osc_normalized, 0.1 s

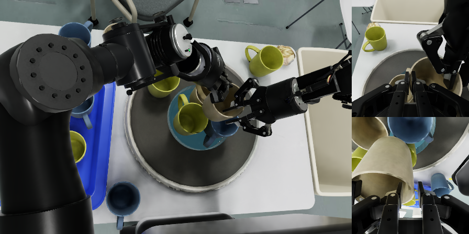R 297 -80 263, -9 49 -87, -97 -22 -3, 25. L 376 -74 268, 2 -71 -71, -100 -6 3, 7. Camera 149 207 874, 21 -24 -95, 0 -97 24

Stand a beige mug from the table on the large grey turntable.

[0.004, 0.002, 0.063, 0.000, 0.000, 0.000, 0.40, 0.000, 0.000, 0.000, 0.000, 0.000, 0.000, 1.00]
